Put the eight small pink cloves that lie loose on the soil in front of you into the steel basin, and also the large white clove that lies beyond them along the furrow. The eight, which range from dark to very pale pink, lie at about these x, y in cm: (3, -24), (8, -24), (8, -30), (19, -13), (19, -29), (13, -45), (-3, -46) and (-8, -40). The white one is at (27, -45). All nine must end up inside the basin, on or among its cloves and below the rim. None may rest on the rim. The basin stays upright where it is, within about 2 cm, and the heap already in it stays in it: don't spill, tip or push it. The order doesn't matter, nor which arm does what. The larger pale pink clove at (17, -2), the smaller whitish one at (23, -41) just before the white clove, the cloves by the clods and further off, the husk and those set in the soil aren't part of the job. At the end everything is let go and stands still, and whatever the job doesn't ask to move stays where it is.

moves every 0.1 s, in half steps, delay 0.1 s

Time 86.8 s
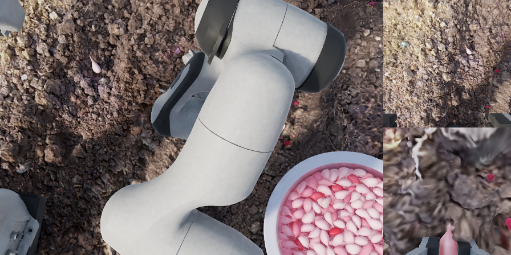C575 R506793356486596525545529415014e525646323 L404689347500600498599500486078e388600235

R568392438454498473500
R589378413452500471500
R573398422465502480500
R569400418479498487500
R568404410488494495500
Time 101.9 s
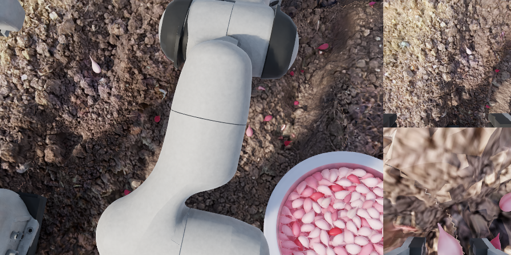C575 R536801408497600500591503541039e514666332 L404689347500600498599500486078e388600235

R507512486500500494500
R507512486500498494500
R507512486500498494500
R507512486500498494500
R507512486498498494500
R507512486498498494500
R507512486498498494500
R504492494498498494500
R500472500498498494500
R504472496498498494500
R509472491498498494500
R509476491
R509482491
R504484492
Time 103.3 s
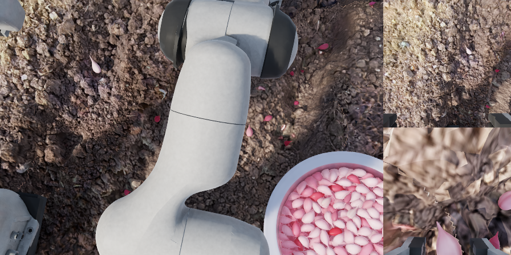C575 R536801407498600500591502541039e514666332 L404689347500600498599500486078e388600235

R504486494
R504490494
R504492494
R504496494
R504498494
R502502494
R502504492
R503506490
R503510490
R503510490
R503510490
R503510490
R503510490
R503510490
R503510490
R503510490
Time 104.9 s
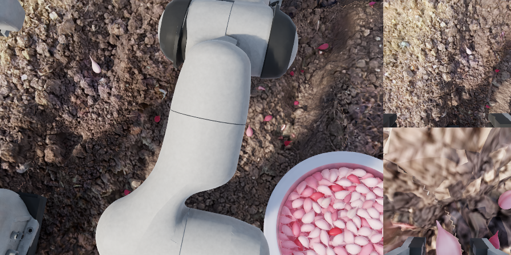C575 R536801407498600500591502541039e514666332 L404689347500600498599500486078e388600235

R503510490
R503510490
R503510490
R503510490
R503510490
R503510490
R503510490500500496495
R503510490500500496495
R501510490500500496494
R497510488498500498494
R497510488498500498495
R493508488498500498494
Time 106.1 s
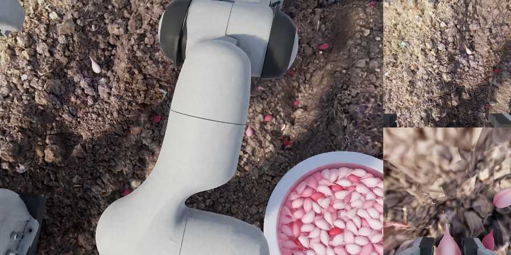C575 R537801408499600501591500541024e514666332 L404689347500600498599500486078e388600235

R493508488498500500495
R493508488498500500494
R493508488496500500507
R493508488
R493494488
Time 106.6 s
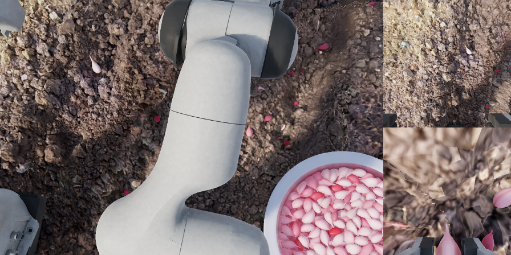C575 R538801408500600501591500541024e514666332 L404689347500600498599500486078e388600235

R493480488
R493460488
R493440488
R493432490
R494426494
R496434496
R496446494
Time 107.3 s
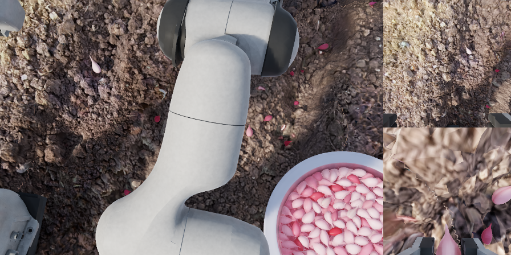C575 R537798407499600501591500541024e514663332 L404689347500600498599500486078e388600235

R498456494
R498462494
R498464496
R498464498
R498466498
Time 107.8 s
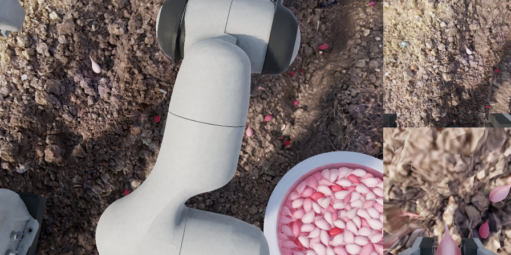C575 R537795406500600501591500541024e513660331 L404689347500600498599500486078e388600235

R498474498
R498486496
R500496496
R500506498
R502508500
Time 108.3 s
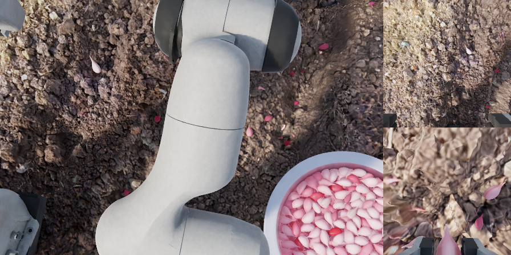C575 R536791406500600499591501541024e513656330 L404689347500600498599500486078e388600235

R502508502
R502506506
R502506506
R502506506
R502506506
R502506506
R502506506
R504492498
R509476491
R520456465502510498500
R530434438502520500500
